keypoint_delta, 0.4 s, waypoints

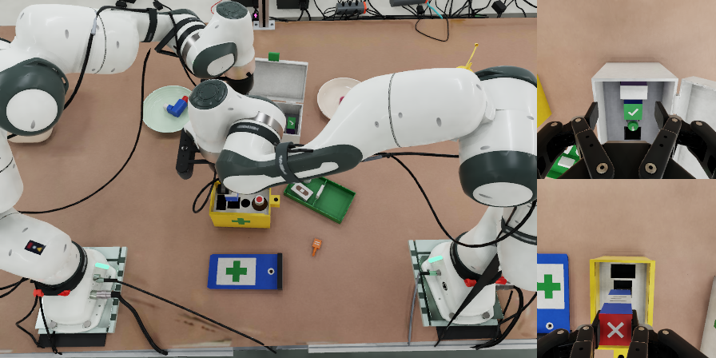R -105 863 410, 0 100 -1, 3 1 100, 33. L -77 913 676, 1 100 -3, 13 2 99, 74. Camera 1070, 0 90 44, 100 0 0

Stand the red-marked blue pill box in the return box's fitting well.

R502497499501501534500499468 L504513506495498506498502506
